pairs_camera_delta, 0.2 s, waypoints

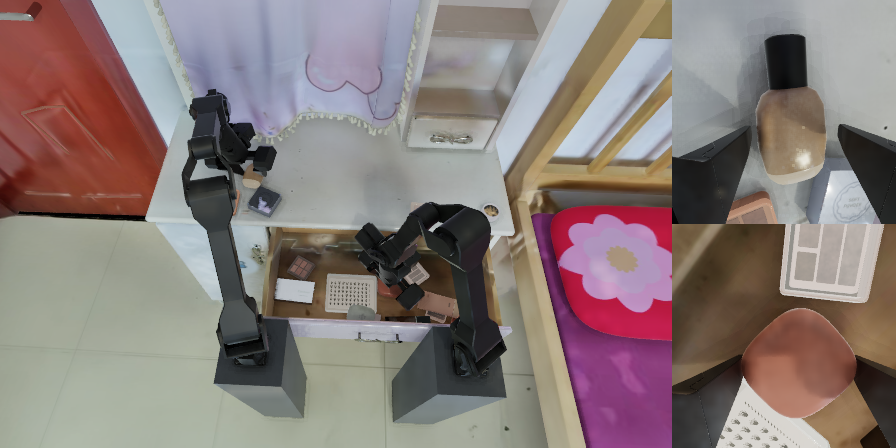R 144 159 1072, 10 40 91, 65 67 -37, 74. L -221 -136 1064, 28 43 86, 93 9 -34, 65. Camera 876, 1 -51 -86

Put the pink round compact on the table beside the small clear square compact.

R: position x=+0 y=-9 z=-16 rotation rx=-0.3 ry=-0.1 rz=-0.3 grip=-40 | L: position x=+0 y=-10 z=-16 rotation rx=+0.2 ry=+0.0 rz=+0.0 grip=+2
